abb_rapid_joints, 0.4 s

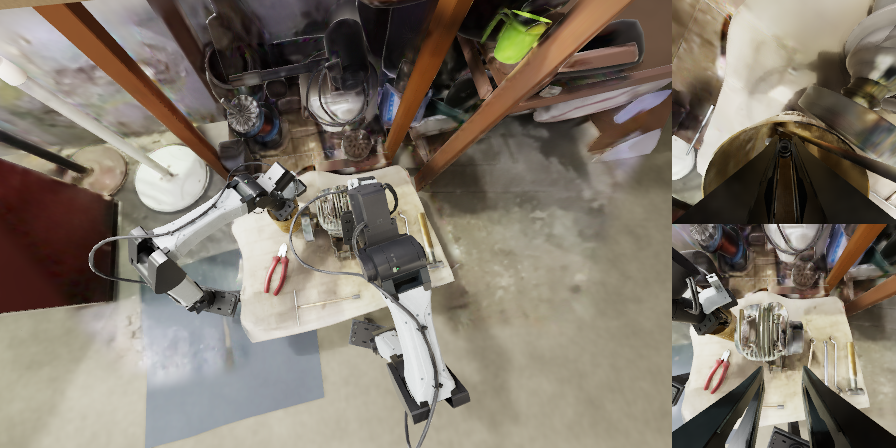R joints 30 89 112 -80 5 7, 308 -146 341, 51 21 -83, 37 -93 0, 39. L joints -31 111 92 -57 0 2, 361 92 118, 20 -13 -97, -55 -83 -1, 16. Camera 136 -127 877, 25 5 -97, 20 -98 0
T_ROB_R: MoveAbsJ [30.3,89.2,112.4,-80.1,4.6,7.2], vmax, fine, tool0;
T_ROB_R: g_MoveTo 39.4;
T_ROB_L: MoveAbsJ [-31.0,110.7,91.9,-57.4,0.3,2.4], vmax, fine, tool0;
T_ROB_L: g_MoveTo 15.6;

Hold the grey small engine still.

T_ROB_R: g_MoveTo 40.2;
T_ROB_L: MoveAbsJ [-31.2,109.1,89.9,-57.3,0.1,1.3], vmax, fine, tool0;
T_ROB_L: g_MoveTo 27.1;
